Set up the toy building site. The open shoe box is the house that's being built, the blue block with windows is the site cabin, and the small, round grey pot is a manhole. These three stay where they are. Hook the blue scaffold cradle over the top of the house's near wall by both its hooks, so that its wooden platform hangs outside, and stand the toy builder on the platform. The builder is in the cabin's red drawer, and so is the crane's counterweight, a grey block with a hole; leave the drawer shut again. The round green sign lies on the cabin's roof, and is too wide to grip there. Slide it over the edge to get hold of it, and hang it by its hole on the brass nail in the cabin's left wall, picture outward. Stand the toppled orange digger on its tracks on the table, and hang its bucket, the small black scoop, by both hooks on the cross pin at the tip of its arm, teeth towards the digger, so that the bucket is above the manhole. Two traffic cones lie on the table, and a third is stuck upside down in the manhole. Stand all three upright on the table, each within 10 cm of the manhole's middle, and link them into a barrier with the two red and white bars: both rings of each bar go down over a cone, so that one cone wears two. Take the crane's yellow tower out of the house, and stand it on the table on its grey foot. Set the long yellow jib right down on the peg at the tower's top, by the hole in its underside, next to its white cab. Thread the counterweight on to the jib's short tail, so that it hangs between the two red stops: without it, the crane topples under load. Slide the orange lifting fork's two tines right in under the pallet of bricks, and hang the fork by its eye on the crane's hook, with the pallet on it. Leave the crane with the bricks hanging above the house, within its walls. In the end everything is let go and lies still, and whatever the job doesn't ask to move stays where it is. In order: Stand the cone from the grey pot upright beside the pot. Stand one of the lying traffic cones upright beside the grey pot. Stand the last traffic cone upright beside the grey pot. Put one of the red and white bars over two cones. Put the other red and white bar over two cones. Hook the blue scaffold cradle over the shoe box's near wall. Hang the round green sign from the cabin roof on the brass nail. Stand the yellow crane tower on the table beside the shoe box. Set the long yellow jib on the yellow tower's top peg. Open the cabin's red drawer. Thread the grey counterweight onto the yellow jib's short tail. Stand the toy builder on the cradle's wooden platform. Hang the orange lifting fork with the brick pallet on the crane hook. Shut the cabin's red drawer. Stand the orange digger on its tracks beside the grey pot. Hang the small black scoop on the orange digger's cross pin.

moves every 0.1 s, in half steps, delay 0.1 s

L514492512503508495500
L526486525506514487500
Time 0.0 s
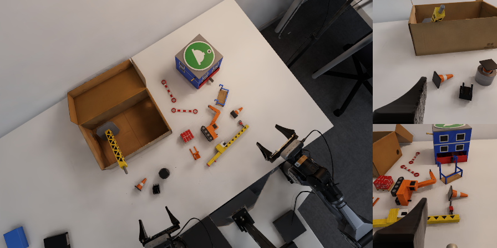C580 R579735280436533570575506566100 L469738206458535584590506543100

L552468551515526474500
L571446573522536464500
L575430591528534456500
L571424601527526451500
L549444602520512450500
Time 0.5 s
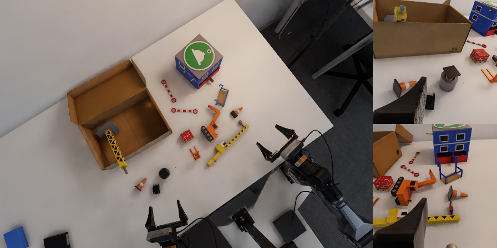C580 R579735280436533570575506566100 L481734217485535592596484522100

L527462570513498467500
L518478569508488471500
L509508567496478481500
L499534572486466488500
L478564553474452506495
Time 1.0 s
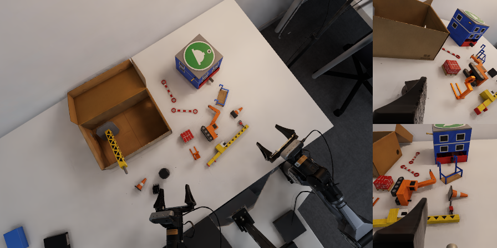C580 R579735280436533570575506566100 L489732232494536593590461521100

L471580531468450522495
L471582504465454537500
L470576484464458545500
L474554475470468543500
L478532475479476537500
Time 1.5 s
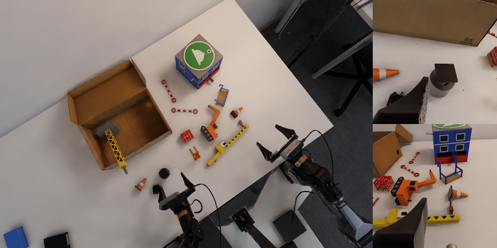C580 R579735280436533570575506566100 L484750235460553575583487554096

L487512486490486522500
L495502497498492510500
L498496503501496506500
L499496504
L499494504
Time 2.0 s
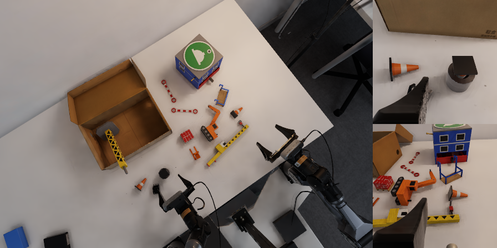C580 R579735280436533570575506566100 L482753232448553567580502561096

L502494504
L501496503
hold
hold
hold
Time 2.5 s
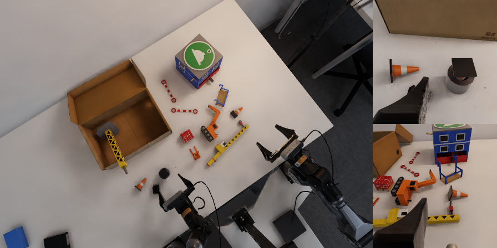C580 R579735280436533570575506566100 L482752233447552567579502561096

hold
L496508509503500499473
L492514519503500499473
L486522531504500501473
L482528541506500499485
L480532542504502498492
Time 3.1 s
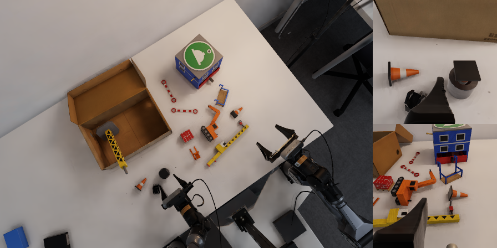C580 R579735280436533570575506566100 L480755236445550567578503562061

L478530543
L484524533
L489520526
L497514515
L502508508
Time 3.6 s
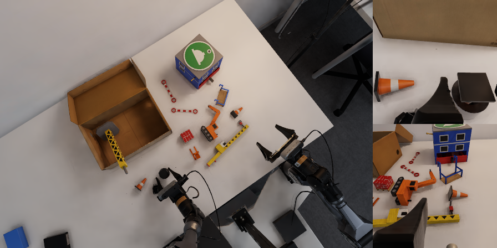C580 R579735280436533570575506566100 L475759242445549568578502562057

L502506504
L502506501
L502506501499500497487
L503504499499500497487
L503504499499500497493
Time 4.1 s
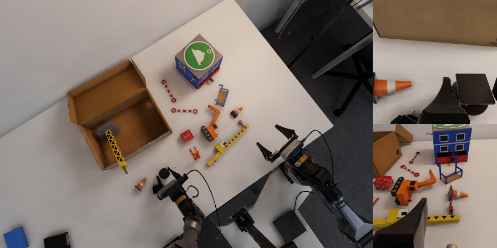C580 R579735280436533570575506566100 L475760243445549568579502562048

hold
hold
hold
L500500500500500500460
L500498500500500500460
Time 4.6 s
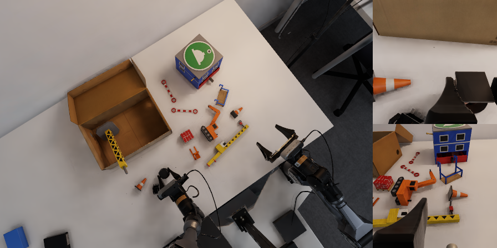C580 R579735280436533570575506566100 L476760243446550568579501562039

L500498500500500500468
L500500500500500500468
L500500500500500500468
L500490500
L500482500
L500468500
L497456498
L497452498
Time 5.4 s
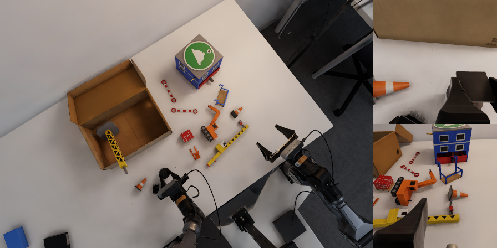C580 R579735280436533570575506566100 L476757243447550569579501561034

L497454498
L500460500502498497490
L502466501503498492490
L508474510511498481490
L513482516515498471490
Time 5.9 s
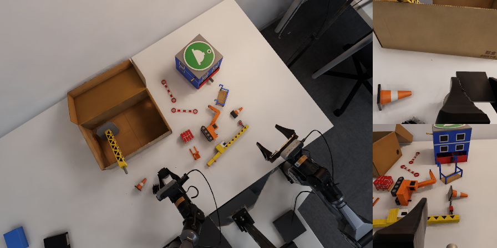C580 R579735280436533570575506566100 L476749244448550569579498561034

L516486523518496464490
L519484528521496459490
L524480532523496453490
L527478531525496447490
L530478530524496437490
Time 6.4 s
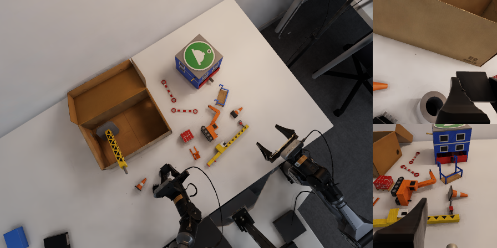C580 R579735280436533570575506566100 L480747248459554573572470562034

L533478530522494430490
L535482524516492421490
L535486517510490415490
L532498500500484412490
L529510486490480413490
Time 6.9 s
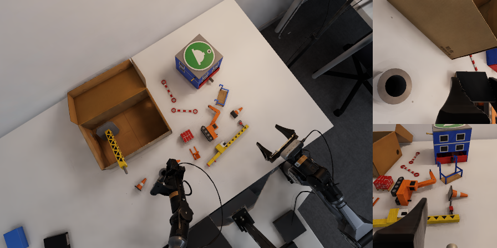C580 R579735280436533570575506566100 L486745253483561578540432562034

L522524464478476419490
L518528459474476429490
L512524462475478449490
L506534446464472453490
L499542428455468452490
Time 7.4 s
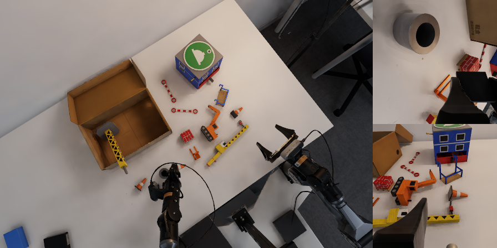C580 R579735280436533570575506566100 L489751246505575566492434575034

L493550408445460450490
L496552397439456451490
L498548391438452457490
L497544386436452463490
L498534404446462472490
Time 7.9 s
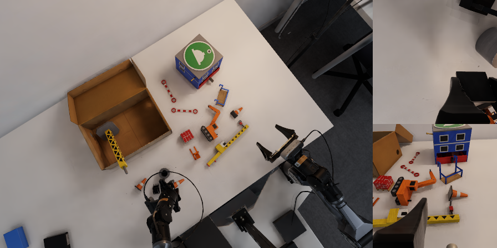C580 R579735280436533570575506566100 L488760228516592536452475584034

L500528420456470479490
L504520449472484488490
L506512470483492493490
L507510483491498496490
L506508487494498498490
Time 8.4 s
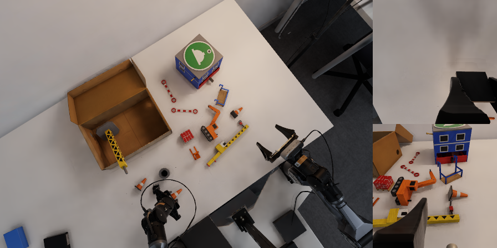C580 R579735280436533570575506566100 L487763218521596520438497578034

L505508489
L505506489
L504506491
L505504493
L503504495
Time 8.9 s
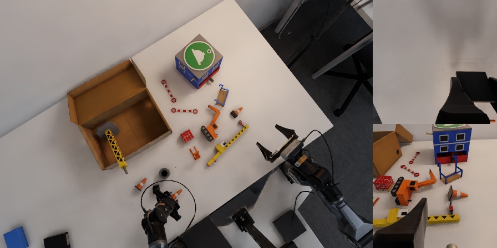C580 R579735280436533570575506566100 L487763217521596519436499577034

L502502497
hold
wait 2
L502510501495502504490
L502518501490504508490
L499526504488504511490
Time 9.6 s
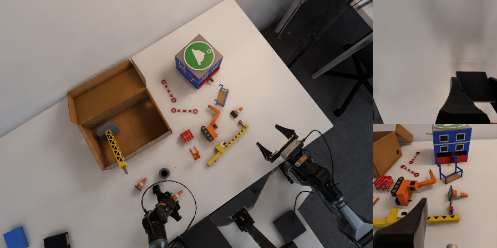C580 R579735280436533570575506566100 L488765215521597515437502578034

L495528511491502513490
L492520519498500510490
L492512522503500507490
L494504520505500503490
L493504517505498503490
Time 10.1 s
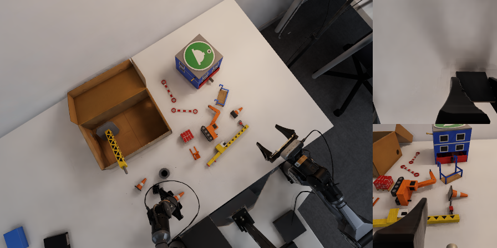C580 R579735280436533570575506566100 L489769214518598506439506579034

L491504516505498503490
L491504516505498503490
L491504516505498503490
L491504516505498503490
L493504514505498503516
L493504514505498503516
L493504514505498503514
L494500513506500502500
L496500509
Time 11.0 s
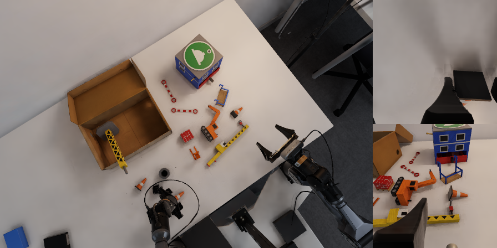C580 R579735280436533570575506566100 L488770215517598507438505579048

L498498506
hold
L496474499
L491450496
L487428494
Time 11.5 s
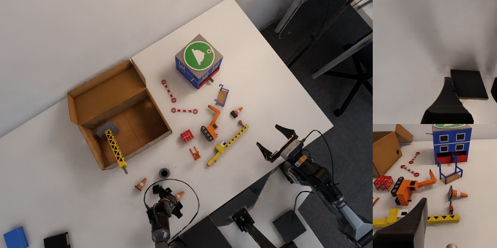C580 R579735280436533570575506566100 L487769216516598509439503579048

L487420491499498502500
L491444492
L496468492
L496486495
L497490498
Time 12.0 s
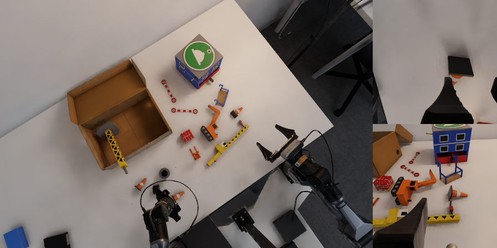C580 R579735280436533570575506566100 L486759215516598509439503579048

L497490501
L497490501
L498492499
L498496499
hold
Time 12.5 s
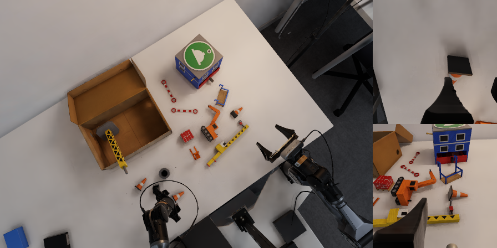C580 R579735280436533570575506566100 L486758215516598509438503579048

hold
hold
R493480503504498501500 L487492501507510505500
R485458507509494501500 L473484501515518510500
R465416515519488501495 L448468498526538525500
R446378521528482502495 L427458496533552537500
